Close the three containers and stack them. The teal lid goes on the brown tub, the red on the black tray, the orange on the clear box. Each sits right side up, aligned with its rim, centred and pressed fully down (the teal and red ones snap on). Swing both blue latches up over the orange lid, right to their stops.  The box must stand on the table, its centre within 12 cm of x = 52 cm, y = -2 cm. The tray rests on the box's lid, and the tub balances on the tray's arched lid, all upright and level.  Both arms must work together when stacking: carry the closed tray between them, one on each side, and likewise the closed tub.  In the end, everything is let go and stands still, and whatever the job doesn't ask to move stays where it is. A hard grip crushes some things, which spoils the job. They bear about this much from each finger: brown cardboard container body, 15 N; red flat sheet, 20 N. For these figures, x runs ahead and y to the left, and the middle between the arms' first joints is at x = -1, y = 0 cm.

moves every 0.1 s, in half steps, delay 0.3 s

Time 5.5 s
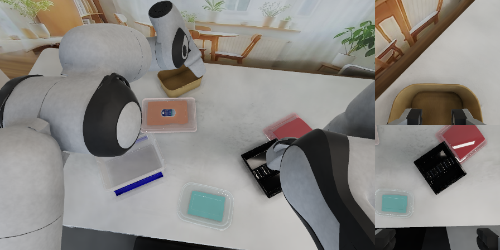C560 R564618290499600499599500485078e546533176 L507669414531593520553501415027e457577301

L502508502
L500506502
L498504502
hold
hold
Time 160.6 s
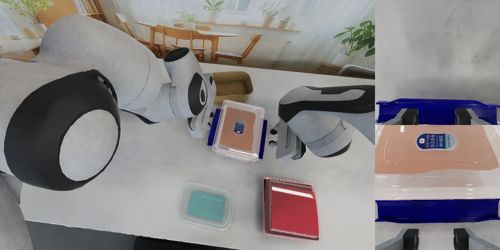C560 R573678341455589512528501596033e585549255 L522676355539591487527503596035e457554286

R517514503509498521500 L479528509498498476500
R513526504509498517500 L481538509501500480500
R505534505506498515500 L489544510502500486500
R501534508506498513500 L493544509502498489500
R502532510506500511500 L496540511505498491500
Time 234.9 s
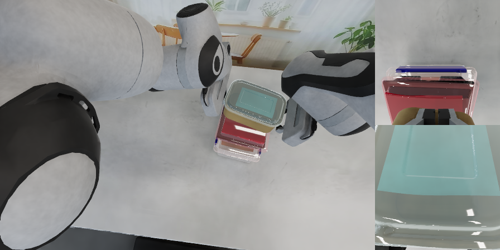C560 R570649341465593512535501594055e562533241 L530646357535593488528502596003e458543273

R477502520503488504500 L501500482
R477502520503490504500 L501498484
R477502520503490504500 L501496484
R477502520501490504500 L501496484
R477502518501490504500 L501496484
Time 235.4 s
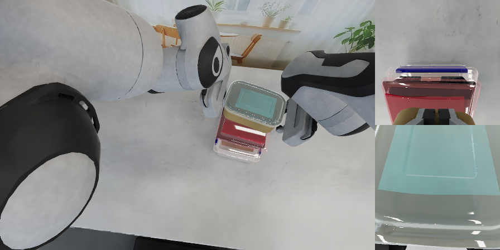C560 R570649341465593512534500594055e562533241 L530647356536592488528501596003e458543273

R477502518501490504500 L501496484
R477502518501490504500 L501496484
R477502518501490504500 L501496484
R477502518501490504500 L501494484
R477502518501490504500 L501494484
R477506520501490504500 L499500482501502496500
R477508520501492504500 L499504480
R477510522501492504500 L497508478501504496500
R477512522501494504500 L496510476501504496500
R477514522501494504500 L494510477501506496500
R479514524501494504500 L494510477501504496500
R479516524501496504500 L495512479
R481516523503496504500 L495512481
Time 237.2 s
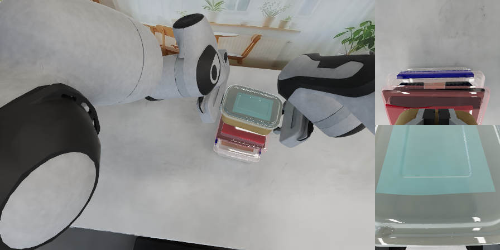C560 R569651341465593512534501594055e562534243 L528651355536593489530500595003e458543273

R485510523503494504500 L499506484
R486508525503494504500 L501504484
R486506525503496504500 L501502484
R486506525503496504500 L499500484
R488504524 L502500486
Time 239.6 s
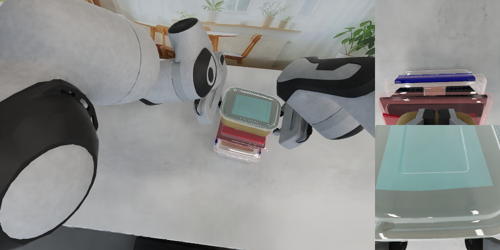C560 R570653341465593513534500594055e563535244 L526653355538592489530499595003e457543274

R534484486 L456484503
R536482486 L454480503
R540478483 L450476504
R538480484 L452478502
R534484486 L458480501
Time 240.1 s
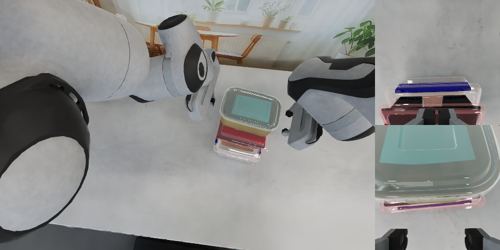C560 R575652340466593514536499593055e564534242 L522652358539592489530499595003e455543275

R527488490 L463484498
R523492490 L467488497
R521492491496494501500 L469490495
R521492491 L469490497
R521492493 L469492497
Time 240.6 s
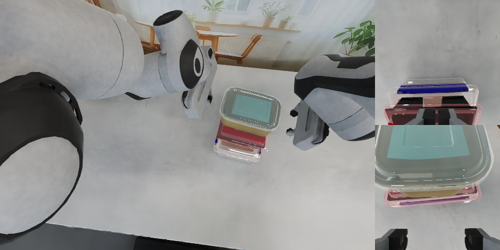C560 R578650339466593514536499593055e564534241 L519651358539592489530499595003e454542274

R518494497 L475494498
R510498500 L486496498
L495500497
R498502502
R496504503 L504504499
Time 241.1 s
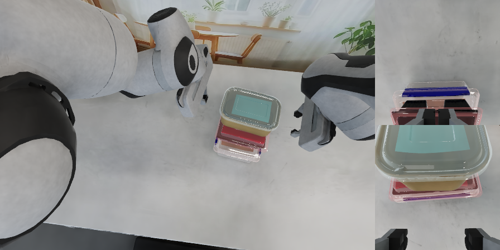C560 R580649338465593512534500594055e564534241 L516649358538592488531500595003e453541273

R496504503 L504502501
R496504503 L507502503
R496504503 L507502503
R496504503 L507502503
R496502503 L505502503
R496502503 L505502503
R498502502 L503502504
L503502504
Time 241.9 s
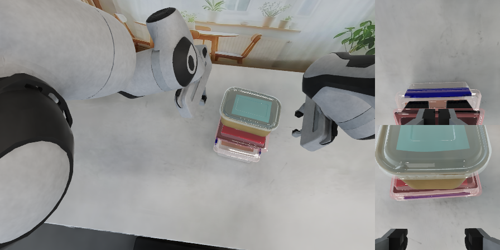C560 R581649338465593512533500594055e564534241 L515649357538592488531500595003e453541272

L501502506
L501502506
L501502506
L501502506
R504494501502502500524 L497494507500498500540
R510488498502502500524 L491488508500498500540
R519476495502502500515 L482476511500498500540
R527464490 L473466510500498500540
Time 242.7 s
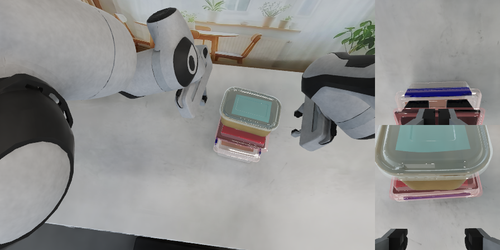C560 R580649338465593512533501594059e565534241 L515649357538592488531500595010e453541272

R536452484 L465454510498500500528
R541442477 L458442505498500500511
R541440475 L458440503
R536444474 L458444501
R525460478 L469460495
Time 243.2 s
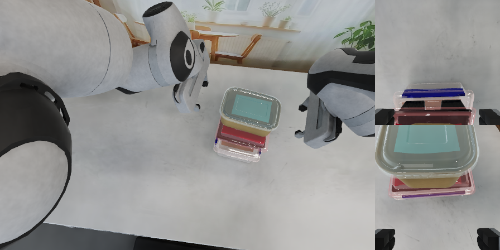C560 R583646339465593513534500594079e565533240 L513646360538592489529499596080e452540271

R513474480 L478476491
R505486483 L486486488
R503490483 L490492487
R504492485 L490494489
R504492485 L491494493
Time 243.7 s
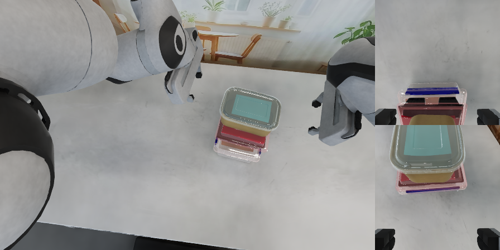C560 R588639337466593513535499594079e564532236 L509639362538592490529499596076e450538268

R504492485 L493496495
R504492487 L497498494
R502496489 L499500494
R499500492 L501502494
R497502494 L501502496
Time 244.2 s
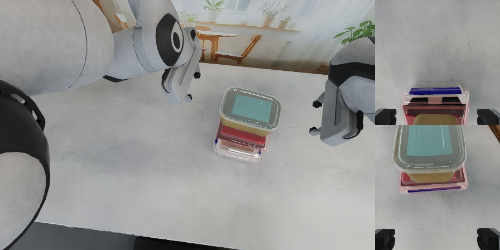C560 R588639336465593513535500594079e564532236 L507638361538592488530500595076e450538268

R498504498
hold
hold
hold
hold
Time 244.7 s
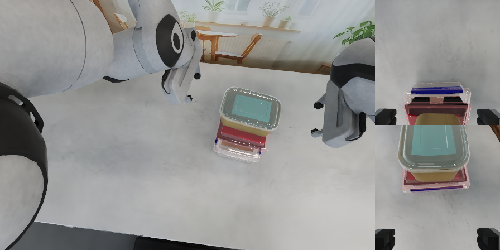C560 R589638335465593512534500594079e563531234 L507638361538592488530500595076e450537267

hold
hold
hold
hold
hold
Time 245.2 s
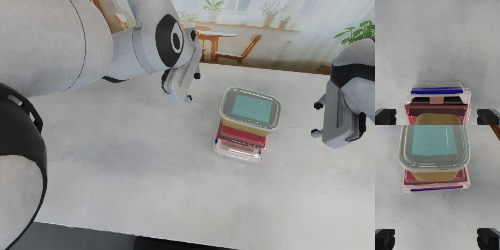C560 R589638335465593512534500594079e563531234 L507638361538592488530500595076e450537267

hold
hold
hold
hold
hold
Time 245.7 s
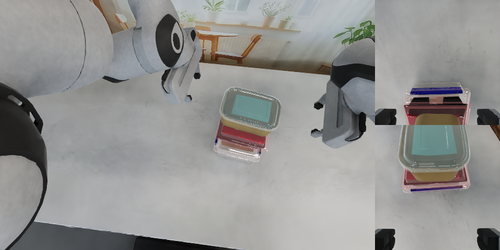C560 R589638335465593512534500594079e563531234 L507638361538592488530500595076e450537267

hold
hold
hold
hold
hold
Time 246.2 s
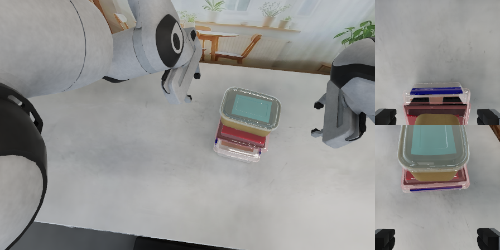C560 R589638335466593513534500594079e563531234 L507638361538592488530500595076e450537267

done
